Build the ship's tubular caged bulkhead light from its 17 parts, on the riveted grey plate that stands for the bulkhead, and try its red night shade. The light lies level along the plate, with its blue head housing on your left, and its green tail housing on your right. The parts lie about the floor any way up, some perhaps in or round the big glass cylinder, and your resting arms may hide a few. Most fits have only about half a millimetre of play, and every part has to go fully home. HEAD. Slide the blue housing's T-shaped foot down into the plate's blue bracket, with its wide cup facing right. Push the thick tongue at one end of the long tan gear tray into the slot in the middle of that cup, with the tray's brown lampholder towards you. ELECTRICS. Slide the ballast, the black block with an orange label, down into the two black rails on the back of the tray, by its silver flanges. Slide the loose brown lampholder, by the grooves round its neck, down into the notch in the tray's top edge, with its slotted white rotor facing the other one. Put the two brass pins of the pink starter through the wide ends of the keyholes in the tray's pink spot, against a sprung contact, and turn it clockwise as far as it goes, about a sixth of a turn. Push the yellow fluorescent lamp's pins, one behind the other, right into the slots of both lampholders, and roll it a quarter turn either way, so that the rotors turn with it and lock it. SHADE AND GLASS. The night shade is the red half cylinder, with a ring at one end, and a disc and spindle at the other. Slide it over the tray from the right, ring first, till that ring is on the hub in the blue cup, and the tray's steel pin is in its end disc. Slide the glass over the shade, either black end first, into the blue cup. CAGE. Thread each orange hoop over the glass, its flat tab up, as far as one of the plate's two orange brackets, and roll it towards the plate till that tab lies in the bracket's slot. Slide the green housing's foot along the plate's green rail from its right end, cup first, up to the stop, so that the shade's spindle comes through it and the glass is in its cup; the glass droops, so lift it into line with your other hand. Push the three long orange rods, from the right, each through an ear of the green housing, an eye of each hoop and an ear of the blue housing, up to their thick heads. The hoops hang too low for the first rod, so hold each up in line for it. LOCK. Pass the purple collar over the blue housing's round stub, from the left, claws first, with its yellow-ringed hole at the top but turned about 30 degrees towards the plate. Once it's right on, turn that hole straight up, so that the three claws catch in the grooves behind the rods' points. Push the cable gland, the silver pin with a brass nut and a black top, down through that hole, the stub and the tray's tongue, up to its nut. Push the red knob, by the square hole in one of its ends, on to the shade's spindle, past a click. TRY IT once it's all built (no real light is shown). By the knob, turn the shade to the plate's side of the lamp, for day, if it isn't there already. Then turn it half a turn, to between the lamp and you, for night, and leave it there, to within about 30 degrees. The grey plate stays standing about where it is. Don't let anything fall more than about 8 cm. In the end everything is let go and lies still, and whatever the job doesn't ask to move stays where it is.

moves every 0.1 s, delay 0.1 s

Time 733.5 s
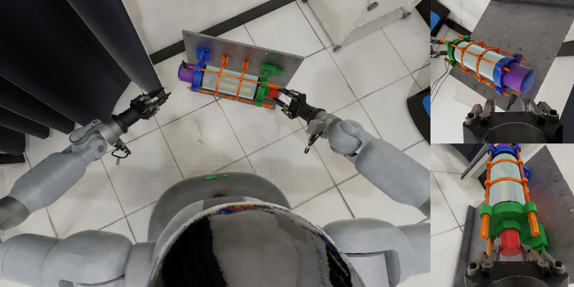C579 R555737342442554561518435574034e645657232 L460722340574517565437551559042e373656225

R496498499481499506490
R497499500481500506490
R497499500481500507490
R497499500480500507490
